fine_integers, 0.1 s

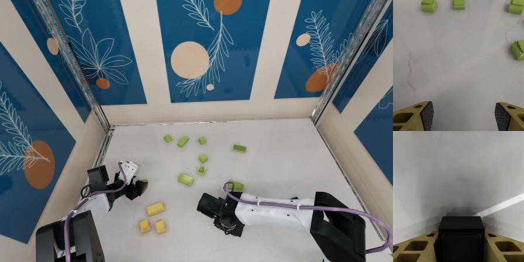R 197 -27 18, 19 -9 -98, -43 -90 0, 31. L 366 315 81, 68 -47 -56, -57 -82 1, 55. Camera -56 76 814, 68 0 -74, -2 -100 -3
19720,-2734,1769,30003,-6833,3161,3100,36563,31467,8077,24368,-7470,12855,5459

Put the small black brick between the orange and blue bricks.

19716,-2741,1769,30000,-6831,3159,5570,36559,31463,8077,24362,-7470,12850,5566
